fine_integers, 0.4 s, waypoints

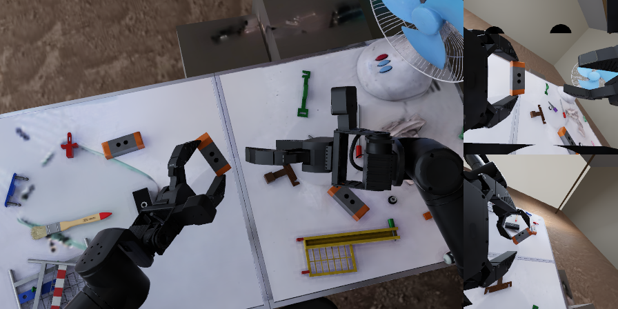R 449 -133 205, 51 68 -53, 18 -69 -70, 107. L 496 -50 113, 67 -64 -39, -68 -30 -67, 96. Camera 150 21 1112, 32 -11 -94, -33 -94 0
44899,-13257,20529,-22194,561,-7118,10744,49598,-5006,11276,-18348,18396,-17174,9578

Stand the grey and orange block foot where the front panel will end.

44906,-13278,20499,-22189,562,-7130,10713,47527,-4750,6768,-22020,21925,-14236,5446
